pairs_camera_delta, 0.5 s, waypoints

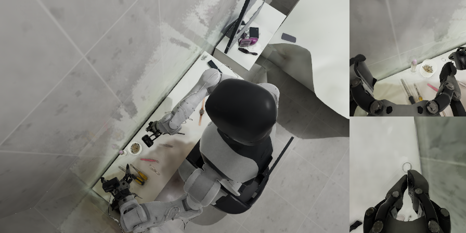R -154 80 1349, -56 18 81, -60 -76 -25, 0. L -293 264 1068, -47 -76 45, 88 -46 14, 120. Camera 1383, 0 -22 -98

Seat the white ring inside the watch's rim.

R: position x=-7 y=-5 z=+15 rotation rx=+0.2 ry=-0.5 rz=-0.1
